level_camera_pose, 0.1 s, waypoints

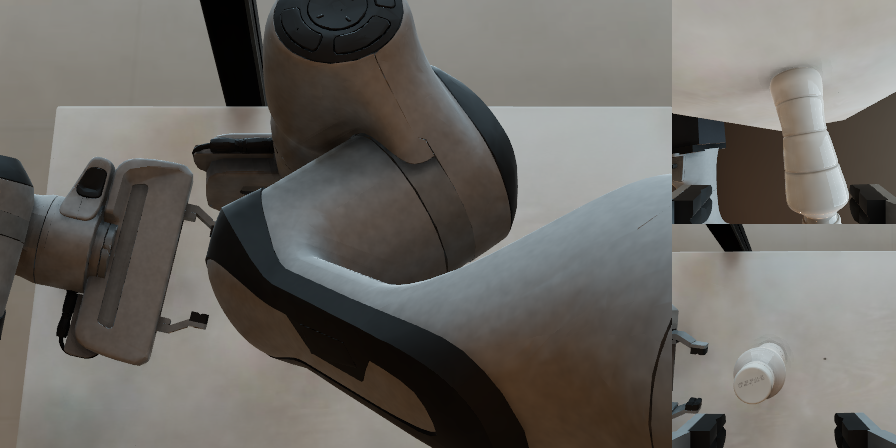R 0 660 262, 0 100 0, 100 0 0, 60. L -128 806 250, 97 20 -17, 20 -16 97, 78. Camera 915, 0 94 35, 100 0 0
R500665315500600500600500500060 L468702313597520483520484597078

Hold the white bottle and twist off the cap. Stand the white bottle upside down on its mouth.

R498666315499600501600501496062 L469704314598513488513490599078
